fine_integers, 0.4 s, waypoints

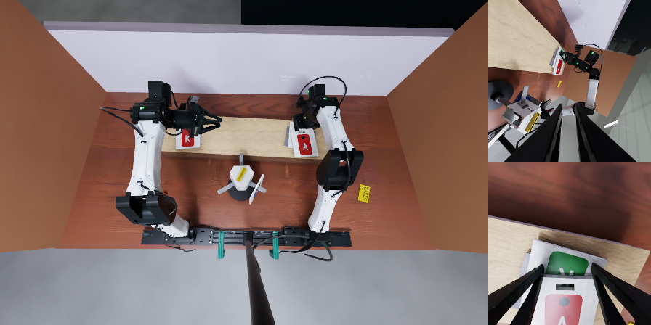R 498 -249 107, 24 1 -97, 18 -98 3, 69. L 373 122 335, 22 -89 -41, 30 -33 89, 16. Camera 23 32 896, 34 -1 -94, 1 -100 1
49833,-24899,10720,30964,2816,3774,6945,37258,12213,33499,19361,4521,157,1645

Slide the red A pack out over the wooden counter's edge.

47673,-23310,10446,31178,4622,3000,7036,37275,12203,33475,19361,4515,158,1574
